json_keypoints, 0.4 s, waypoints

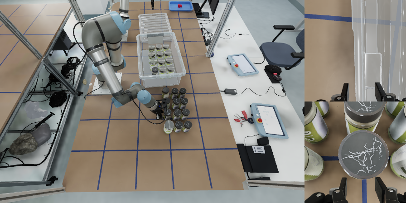R 493 -719 59, 41 0 -91, 0 -100 0, 46. L 432 801 97, 0 -1 -100, 9 -100 1, 44. Camera 427 -1133 997, -1 50 -87, 100 -1 -2
{"right": {"points": [444.3, -718.6, 168.5, 493.1, -685.4, 58.9, 493.0, -751.8, 58.8]}, "left": {"points": [432.8, 801.7, 217.0, 435.5, 769.2, 97.3, 429.5, 832.4, 96.8]}}

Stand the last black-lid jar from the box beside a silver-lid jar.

{"right": {"points": [461.6, -694.1, 288.3, 486.8, -660.0, 170.9, 486.6, -728.7, 171.0]}, "left": {"points": [432.8, 800.5, 217.3, 435.3, 768.7, 97.2, 429.1, 832.7, 97.4]}}
